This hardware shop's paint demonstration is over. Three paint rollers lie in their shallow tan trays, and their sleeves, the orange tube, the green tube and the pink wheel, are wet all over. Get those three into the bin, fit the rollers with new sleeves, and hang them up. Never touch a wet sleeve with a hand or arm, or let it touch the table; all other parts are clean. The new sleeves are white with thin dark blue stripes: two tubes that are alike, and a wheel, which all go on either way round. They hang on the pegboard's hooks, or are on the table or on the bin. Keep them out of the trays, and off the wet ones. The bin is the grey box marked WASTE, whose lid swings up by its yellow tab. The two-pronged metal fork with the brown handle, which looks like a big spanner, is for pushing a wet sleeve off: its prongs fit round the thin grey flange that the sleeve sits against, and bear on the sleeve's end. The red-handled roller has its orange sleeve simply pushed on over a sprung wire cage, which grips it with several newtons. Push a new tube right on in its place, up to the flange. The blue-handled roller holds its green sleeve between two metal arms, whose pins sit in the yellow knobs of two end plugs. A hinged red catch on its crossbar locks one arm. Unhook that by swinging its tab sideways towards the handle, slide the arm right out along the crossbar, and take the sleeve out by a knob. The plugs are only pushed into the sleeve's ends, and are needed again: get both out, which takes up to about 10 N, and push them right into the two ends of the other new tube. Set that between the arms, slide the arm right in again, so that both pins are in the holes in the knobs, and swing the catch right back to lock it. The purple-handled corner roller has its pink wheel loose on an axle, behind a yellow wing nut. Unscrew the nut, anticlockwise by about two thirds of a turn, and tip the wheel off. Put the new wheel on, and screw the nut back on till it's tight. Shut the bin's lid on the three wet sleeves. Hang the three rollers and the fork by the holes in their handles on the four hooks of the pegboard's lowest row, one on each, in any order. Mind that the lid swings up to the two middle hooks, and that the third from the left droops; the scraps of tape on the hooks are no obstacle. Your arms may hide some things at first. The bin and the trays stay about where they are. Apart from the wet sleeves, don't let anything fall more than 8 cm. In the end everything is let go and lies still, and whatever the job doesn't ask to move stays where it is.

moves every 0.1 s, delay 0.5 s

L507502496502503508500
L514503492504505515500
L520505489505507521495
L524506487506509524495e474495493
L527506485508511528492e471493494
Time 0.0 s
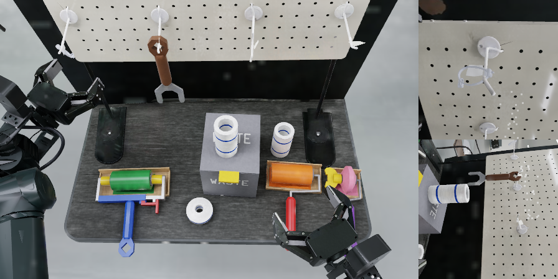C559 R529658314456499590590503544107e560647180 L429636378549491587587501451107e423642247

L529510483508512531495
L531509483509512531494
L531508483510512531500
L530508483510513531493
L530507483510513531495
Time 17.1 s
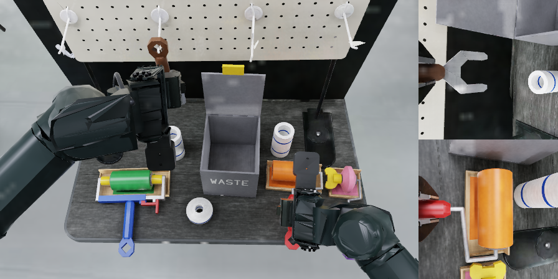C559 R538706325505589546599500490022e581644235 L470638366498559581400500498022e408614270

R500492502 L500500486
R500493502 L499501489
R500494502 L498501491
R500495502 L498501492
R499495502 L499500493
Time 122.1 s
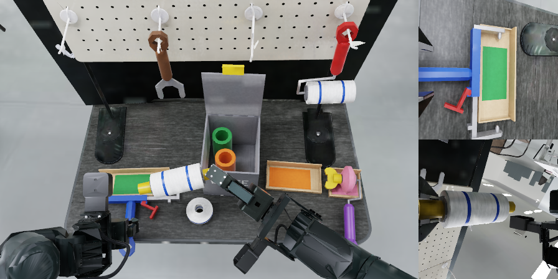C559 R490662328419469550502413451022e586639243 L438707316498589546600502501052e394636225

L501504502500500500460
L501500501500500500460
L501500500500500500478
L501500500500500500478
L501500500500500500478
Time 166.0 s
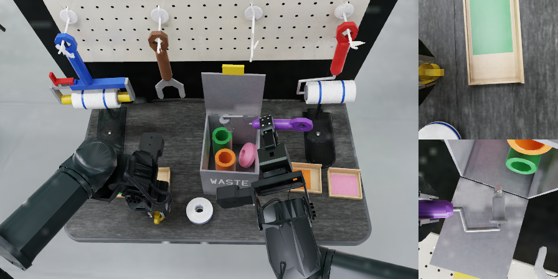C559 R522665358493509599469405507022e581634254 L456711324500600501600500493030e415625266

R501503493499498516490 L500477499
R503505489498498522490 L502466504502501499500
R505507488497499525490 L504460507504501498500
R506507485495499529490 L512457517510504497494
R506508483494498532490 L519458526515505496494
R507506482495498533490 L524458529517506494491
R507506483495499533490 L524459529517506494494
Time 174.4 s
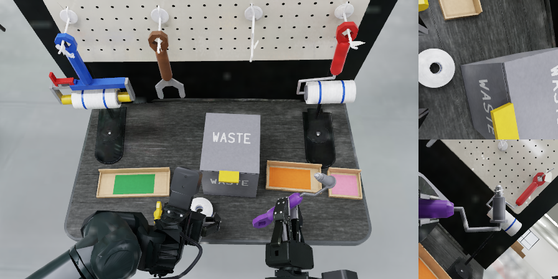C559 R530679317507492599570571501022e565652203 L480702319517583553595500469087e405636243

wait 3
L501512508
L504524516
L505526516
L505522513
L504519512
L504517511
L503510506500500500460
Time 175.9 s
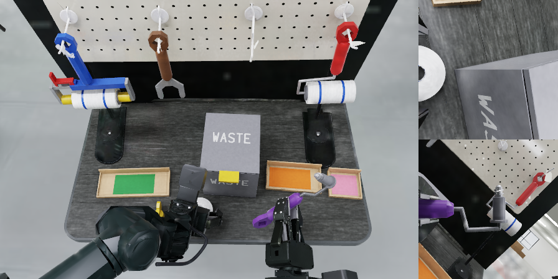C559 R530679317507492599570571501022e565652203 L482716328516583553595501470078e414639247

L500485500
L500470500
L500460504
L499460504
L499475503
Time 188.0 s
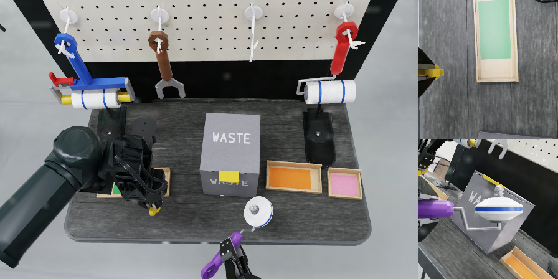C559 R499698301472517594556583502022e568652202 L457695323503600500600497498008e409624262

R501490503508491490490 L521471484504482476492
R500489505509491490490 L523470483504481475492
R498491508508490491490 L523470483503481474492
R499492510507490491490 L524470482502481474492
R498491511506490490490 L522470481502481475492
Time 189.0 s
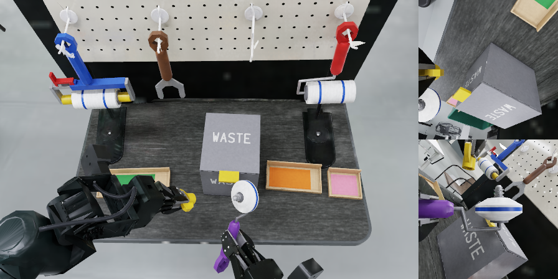C559 R499690305447506585571557540022e582648212 L479666314565566537550425544008e393634226

L511505506
L505501503
L502500501
hold
hold
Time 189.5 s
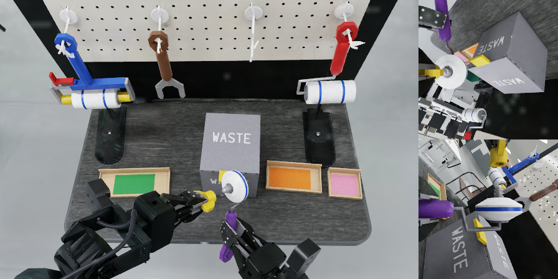C559 R499687309440506580572547551022e587646217 L489659311571548551522416549008e399641212

hold
L503502503
L504504505500500499492
L505504506
L505504506500501499492
L504502503
L504502503
L506503503
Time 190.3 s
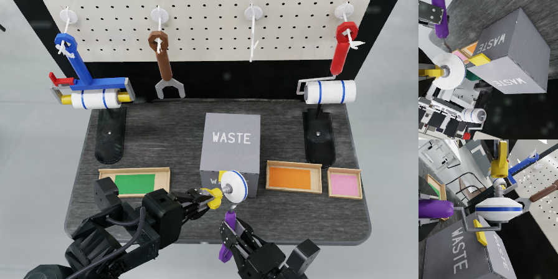C559 R498687309440506580572547551022e587646217 L490660313571547552521415549008e402642214

L505502503
L505502502
L505503503
L504502503
L502501502
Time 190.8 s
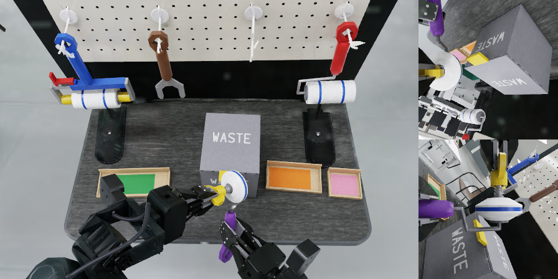C559 R498687309440506580572547551022e587646217 L492662315572547551521415549008e403643216

hold
hold
hold
hold
hold
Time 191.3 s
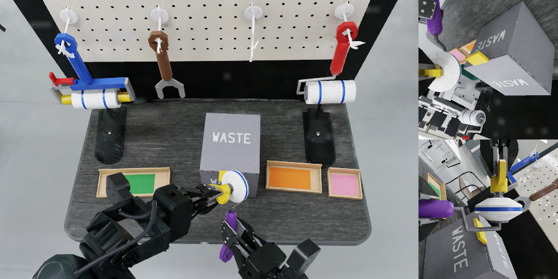C559 R499688309441506580572547550022e587646217 L494663316572547551521415549008e404643218

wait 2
L501500501506503504492
L501500501512507509492
R498499498 L500500501518512513492
R498499498 L500501501522515516492
R498500498 L500501501529519521492
R498500498 L500501501535522524492
R498500498 L500501501536524525492
R498499498 L500500501536524526492
R497499498 L500500500536523526492
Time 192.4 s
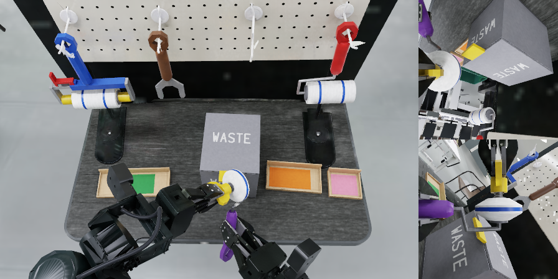C559 R499687309441506580573547550022e587646217 L494663316572547552541412522008e400640222

R497499498 L500500500536523525492
R498499498 L501500500536523525492
R498499498 L501500500536523526492
R497499498 L501500500536523526492
R497499498 L500500499536524525492
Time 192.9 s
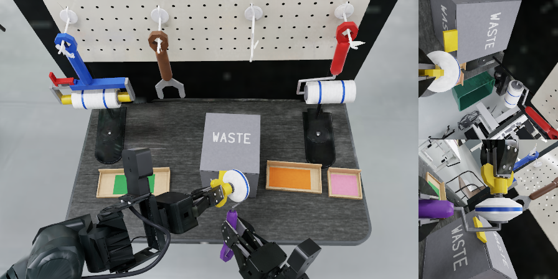C559 R499688309441506580573547550022e587646217 L495663316573546552569457442008e391630233

R497499498 L500500499535524525492
R498499498 L500500500535523525492e495488510
R498499498 L501501500536523525492e497490509
R498500498 L501502500536523525492
R498500498 L500502500535523525492
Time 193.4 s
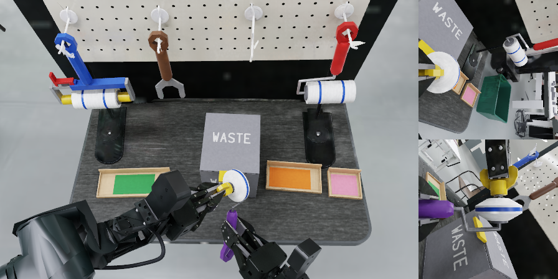C559 R499688309441506580573547550022e587646217 L495663316573546551542529414008e387623239

R498500498 L500502500535523525492
R498500498 L500502500536524525492
R498500498 L500502500535524525492
R498500498 L499502501535523525492
R498500498 L499502501535523525492
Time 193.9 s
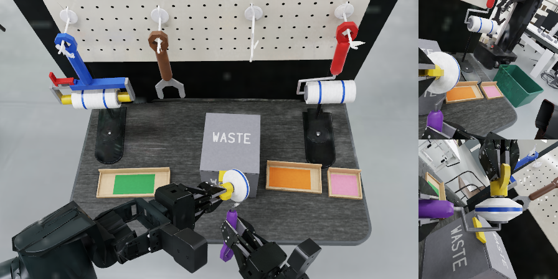C559 R499687309441506580573547550022e587646217 L496663316573546550475586456008e384616245

R498500498 L499502501531520522492
R498500499 L500501501527517519492e501496505
R498499499 L500501501521514515492e501498503
R499499499 L500500501517511512492
R499498499 L501500501516510511492
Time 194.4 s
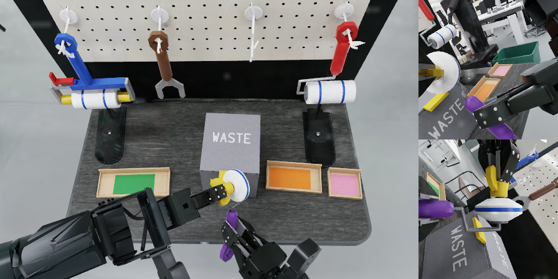C559 R499688309441506580573547550022e587646217 L496664316573547550436572525008e384610250

R499498499 L501500501516510511492
R499498499 L501500501517511511492
R498498499 L500500501517511511492
R498498499 L500500501516510511492
R498498499 L500500501516510512492
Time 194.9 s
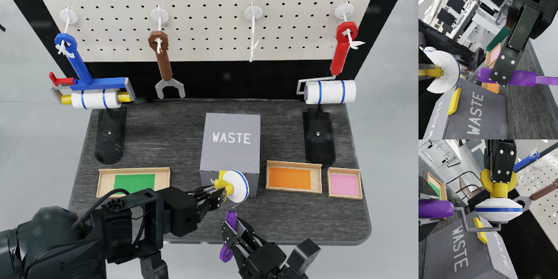C559 R499688309441506580573547550022e587646217 L496664316572548550432535564008e384608253

R498498499 L500500501504502503492
R498498499 L500500501491494494492
R498498499 L500500501492495495492
R498498499
R498498499
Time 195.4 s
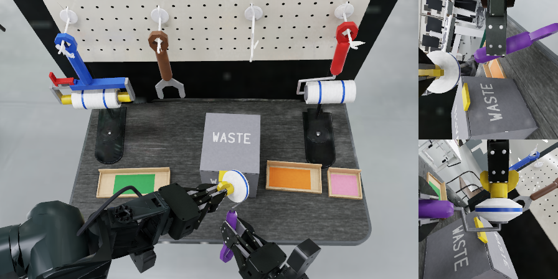C559 R499688309441506580573547550022e587646217 L496664316572548550443499582008e384606254

R498498499
R498498499
R498498499
R498498499
R498498499
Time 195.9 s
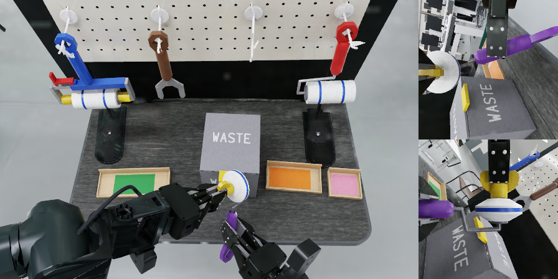C559 R499688309441506580573547550022e587646217 L496664316572548550439509579008e385606255

R498498499 L500500501500500500524
R498498499 L500500501500500500524
L500500501500500500520
L500499500500500499506
R503501502
R503502502
R503502502
R503501502
R503501501 L490494494
R503501502 L480488487
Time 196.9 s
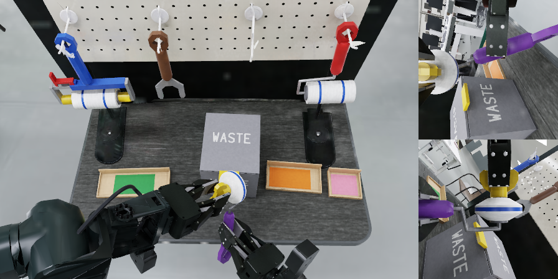C559 R498687308440505579572547551022e587646217 L496664316572548550439509579031e384605254

R503501502 L469483482
R503502502 L463480481
R503502502 L457480482501500501522
R503501502 L455480483501500501522
R506496505506496492490 L466486488500499500521
R509491508512493485490 L477491493500499500510
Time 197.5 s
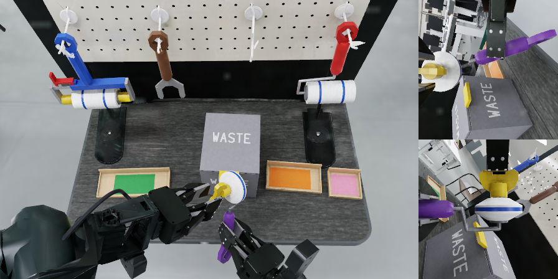C559 R498687308440505579572547551022e587646217 L487659311572548550439509579031e378599246

R513485514517490481490 L491495496500500500506
R512482513520487478490 L497498499
R514481516522487478490
R513480517523486479490
R513482517522486478490
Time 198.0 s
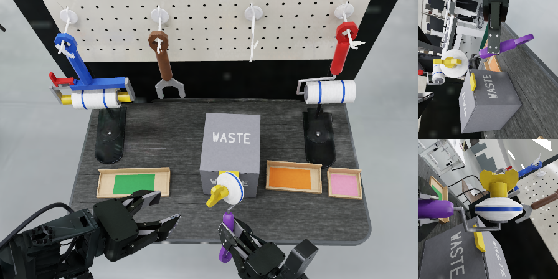C559 R499685309436505576573535559022e590644220 L471653305572548550439509579057e369590233

R514482519522487477490
R512480519522488477490
R511479519521488476490
R511479520520488475490
R510477521521489475490e511480514
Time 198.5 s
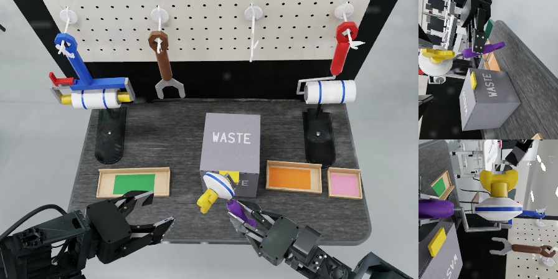C559 R503677315419507559557480580022e600635230 L470652304572548550439509579059e368589231

R508477521520490474490e509482513
R508476522519491474490
R508474524520492474490
R507476523519493473490
R505477521518494472490
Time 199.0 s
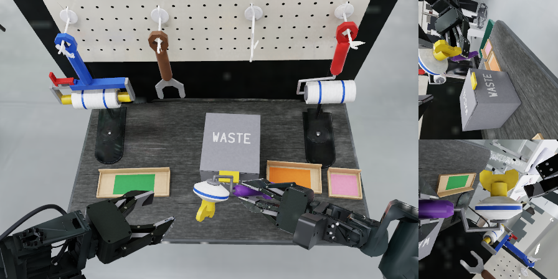C559 R508668323414528543512430570022e608623240 L470652304572548550439509579059e368588231

R505476521519495472490
R503476522519496473490
R501477521519497473490
R500478521519498473490
R499479521520499473490
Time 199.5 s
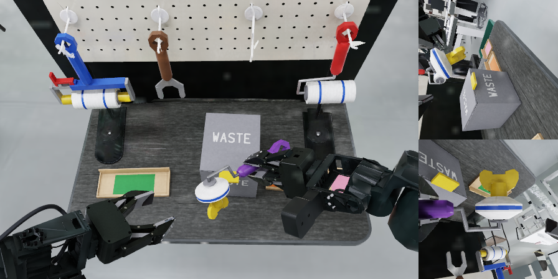C559 R511660331427553544467417545022e609615247 L470652304572548550439509579059e368588231

R498481521520500473490e483500519
R498482520520501474490e481502519
R497485520520503475490
R497487520520505475490
R497491517516505478490
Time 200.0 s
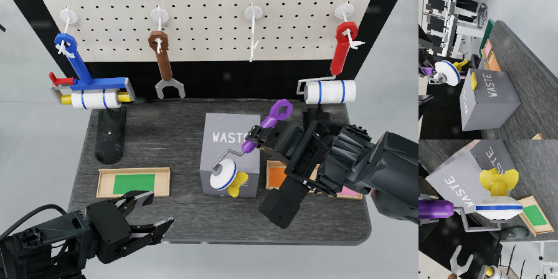C559 R513650342457565562425436515022e605610257 L470652304572548550439509579059e368588231

R497493516514504481490
R499495514511504483490
R499497511509504485490
R499497510508503487490
R500498509506503489490
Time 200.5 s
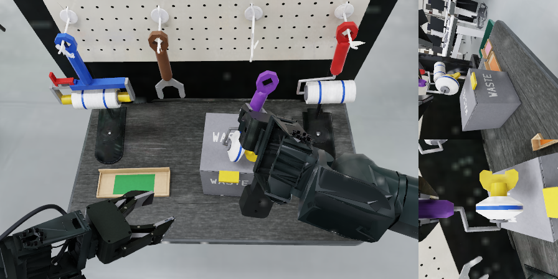C559 R511643352492549587403477504022e594611267 L470652304572548550439509579059e368588231

R501499507503502494490
R501499504
R502499503
R502498502
R502498502
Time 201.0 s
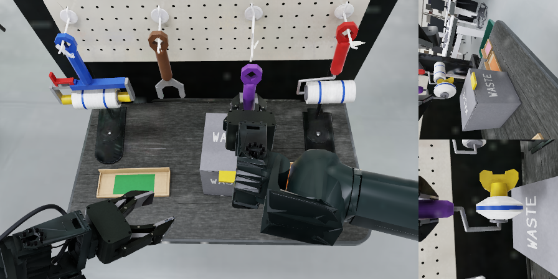C559 R510641356506537593400499507022e586610272 L470652304572548550439509579059e368588231

R502499502
R502499502
R502499502
R502499502
R502499502
R502499502
R502499502
R501499501
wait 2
R501498511501500501490
R502497522502500501490
R505497528
R506498527
R505499518
R502498514
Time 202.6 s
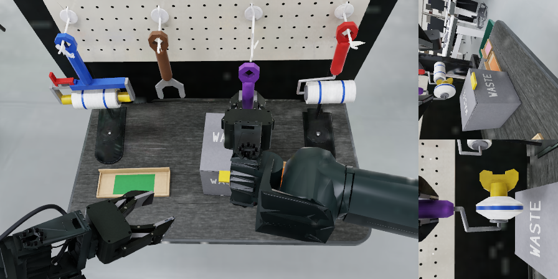C559 R510641358506536593400500507022e584610273 L470652304572548550439509579059e368588231

R500498513
R501496513
R501497511
R501498509
R500500507
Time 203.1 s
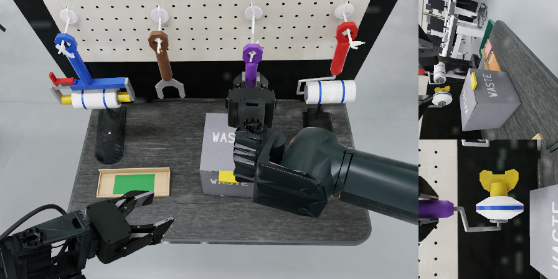C559 R512641369507534594400499507022e582608275 L470652304572548550439509579059e368588231

R500503506
R499504506
R500504506
R500503503
hold
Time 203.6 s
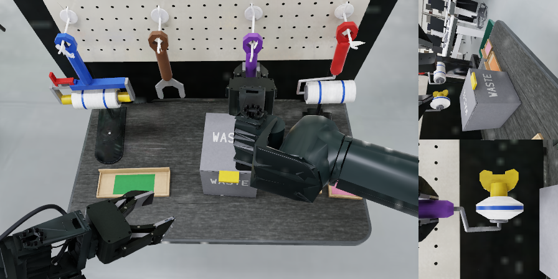C559 R513640375507534594400499508022e580607276 L470652304572548550439509579059e368588231

hold
hold
R499501499500500500528
R499501499500500500528
R499501499500500500524
